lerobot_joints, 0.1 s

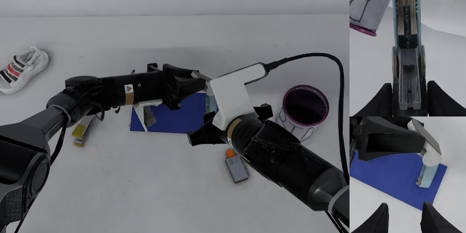R joints 39 90 -61 -23 27 33, 347 -69 158, 60 24 -76, 36 -93 0, 25. L joints -18 129 -82 76 -58 104, 449 -36 113, 26 -94 -22, 83 33 -44, 27. Camera 1 8 868, 44 0 -90, -1 -100 0
{"right_j1.pos": 38.9, "right_j2.pos": 90.3, "right_j3.pos": -60.8, "right_j4.pos": -22.7, "right_j5.pos": 27.4, "right_j6.pos": 33.2, "right_grip.pos": 29, "left_j1.pos": -18.2, "left_j2.pos": 129.4, "left_j3.pos": -82.3, "left_j4.pos": 75.7, "left_j5.pos": -58.0, "left_j6.pos": 103.8, "left_grip.pos": 30}

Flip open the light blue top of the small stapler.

{"right_j1.pos": 38.9, "right_j2.pos": 90.3, "right_j3.pos": -60.8, "right_j4.pos": -22.7, "right_j5.pos": 27.4, "right_j6.pos": 33.3, "right_grip.pos": 28, "left_j1.pos": -18.1, "left_j2.pos": 128.6, "left_j3.pos": -81.8, "left_j4.pos": 74.0, "left_j5.pos": -57.1, "left_j6.pos": 103.2, "left_grip.pos": 17}
